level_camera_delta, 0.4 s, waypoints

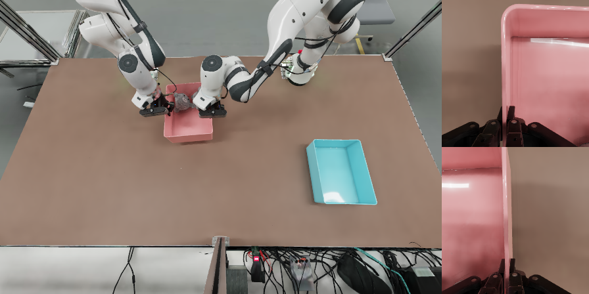R -302 805 481, 9 100 1, -99 9 -8, 3. L -68 799 463, -9 100 -1, -99 -9 -8, 4. Camera 936, -2 94 34, 100 2 0

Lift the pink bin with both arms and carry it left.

R498501502500500500497 L502499501500500500496
